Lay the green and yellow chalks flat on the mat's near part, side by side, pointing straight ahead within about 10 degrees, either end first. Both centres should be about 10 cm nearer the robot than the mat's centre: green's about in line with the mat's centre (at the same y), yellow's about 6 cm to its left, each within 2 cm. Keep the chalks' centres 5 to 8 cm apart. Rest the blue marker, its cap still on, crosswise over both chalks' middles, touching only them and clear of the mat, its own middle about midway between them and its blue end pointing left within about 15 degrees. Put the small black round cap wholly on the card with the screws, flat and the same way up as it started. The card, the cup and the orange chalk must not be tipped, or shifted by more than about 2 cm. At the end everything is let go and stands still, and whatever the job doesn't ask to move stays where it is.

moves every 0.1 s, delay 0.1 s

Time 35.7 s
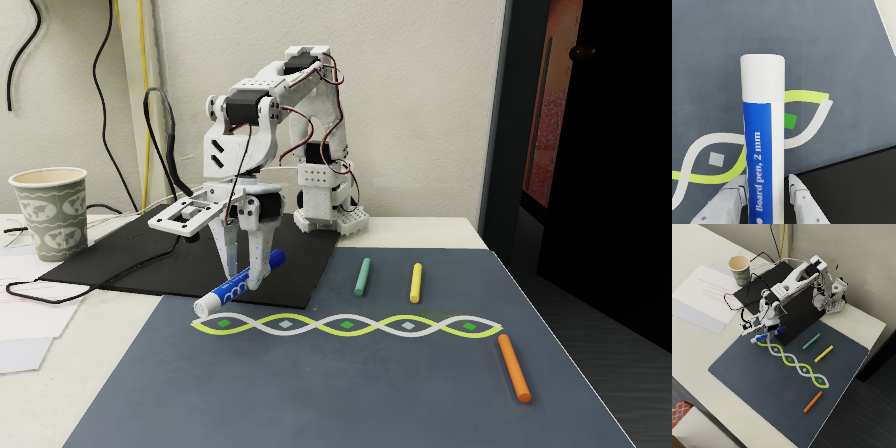C521 R479555355497598482415507551016

R516501505505510496490
R516502505505510496490
R516502505504510497490
R516502506505510497490
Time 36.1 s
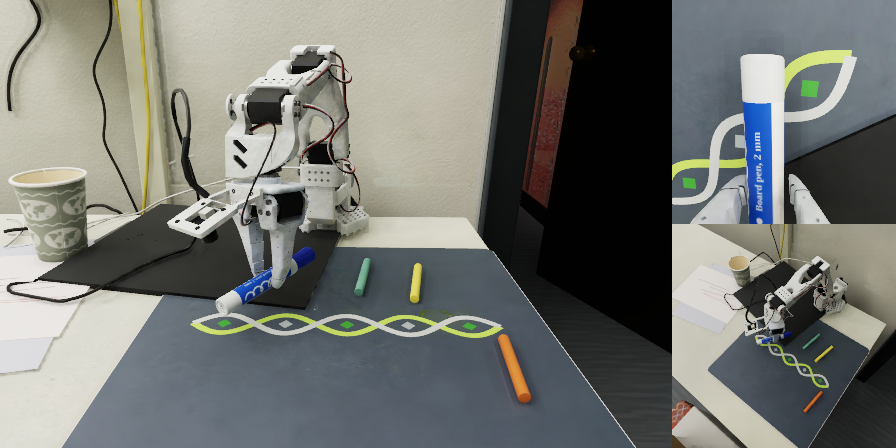C521 R485555356499599486425509566016

R516502507505510498490
R516501506505509498490
R516501507505509498490
R515501507505510499490
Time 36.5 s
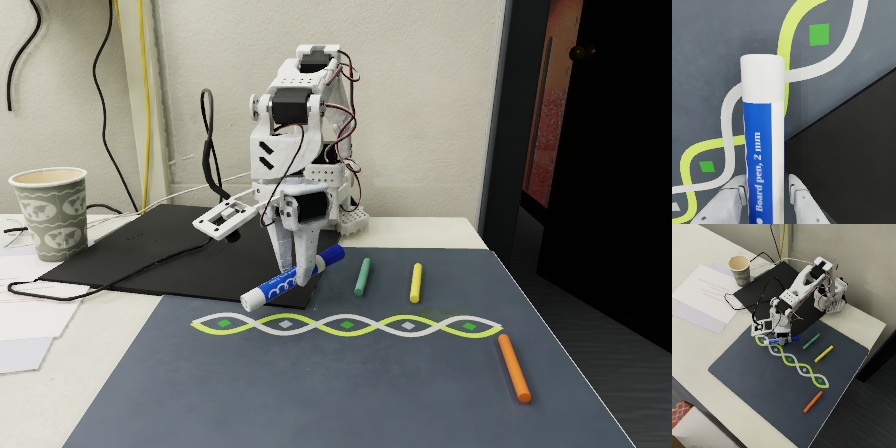C521 R491555358501600492437507577016

R515502508505510499490
R514502508505509499490
R514502508506509500490
R514501508506510500490
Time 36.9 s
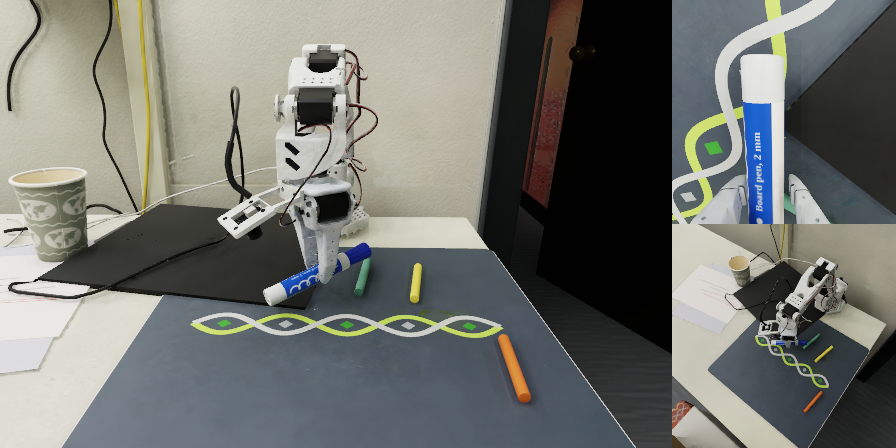C521 R496555361502600498451503587016

R514502509505509501490
R513502509505509501490
R513502510505509501490
R513501509505509502490
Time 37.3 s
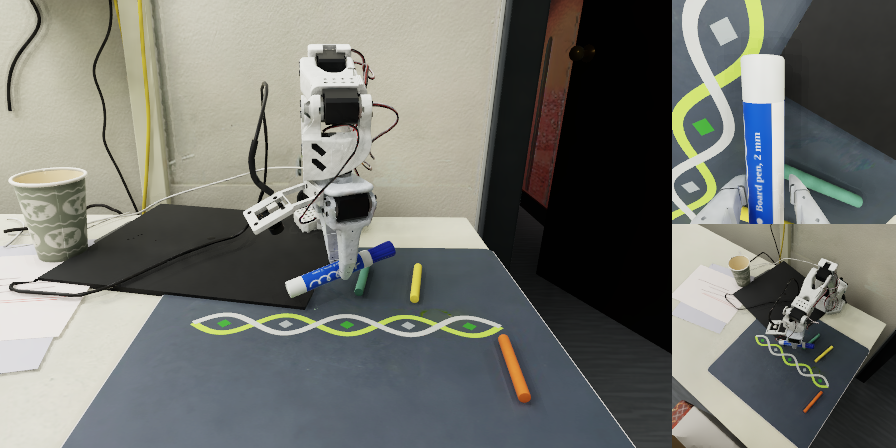C521 R501556363501600503465498594016

R512501510506509502490
R512502510505509502490
R512502510505509503490
R511502511505509503490
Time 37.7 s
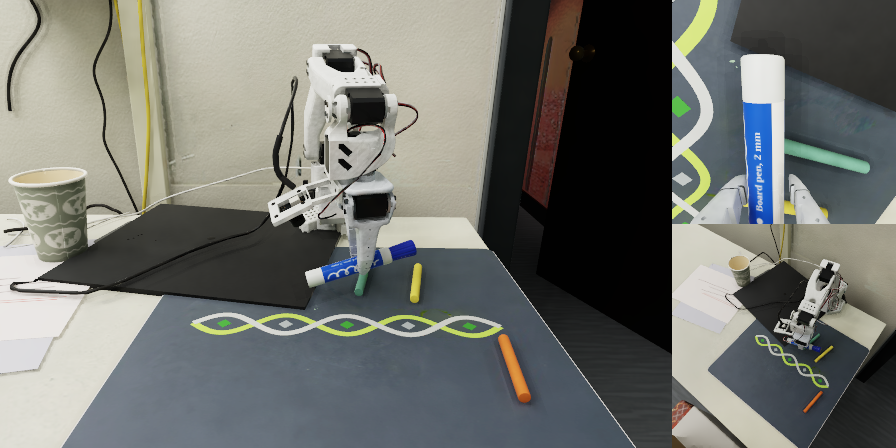C521 R506555367500600508481492598016

R511502511505509504490
R510503512505509504490
R510503511504508504490
R510504512505509505490
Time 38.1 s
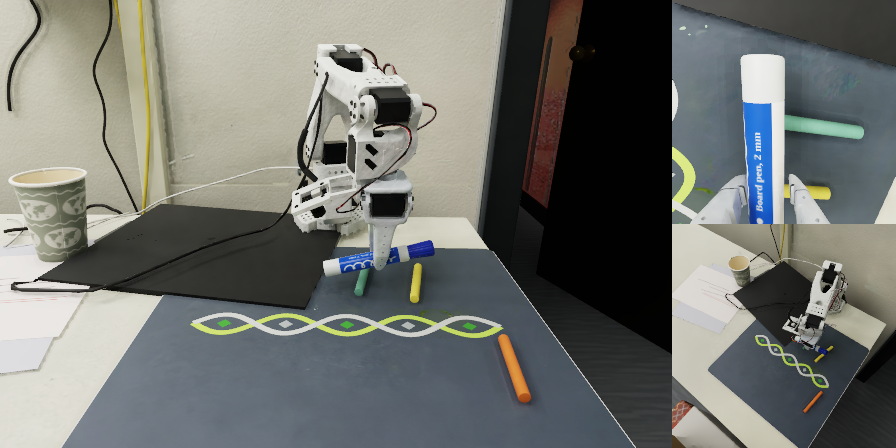C521 R510556369497599512494488599016

R509505512505509505490
R508508511504508505490
R506509510504508505490
R504509509504505504490
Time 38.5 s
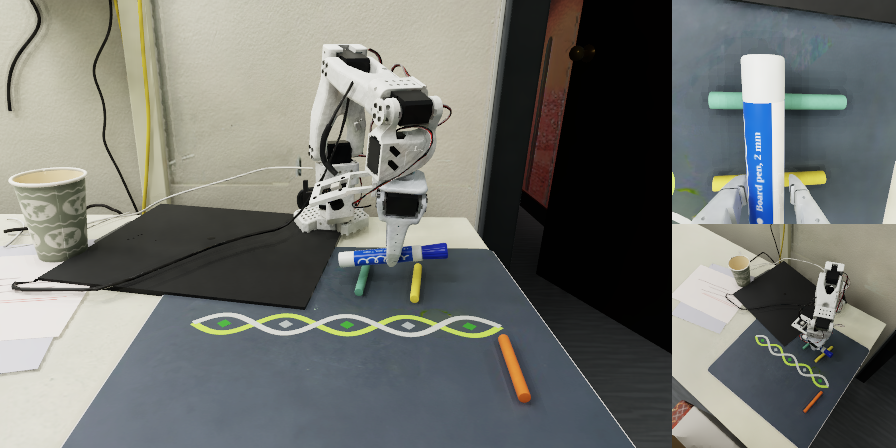C521 R514557373494598516512485598016

R502509505503502503490
R500510503
R500511503502501501490
R500510503
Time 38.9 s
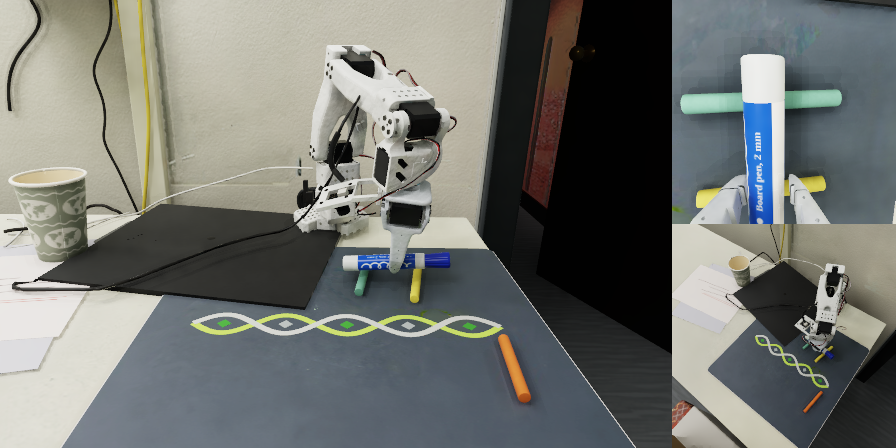C521 R514559374493598517515484598016

R499509503
R500507502
R500507503
R499506503
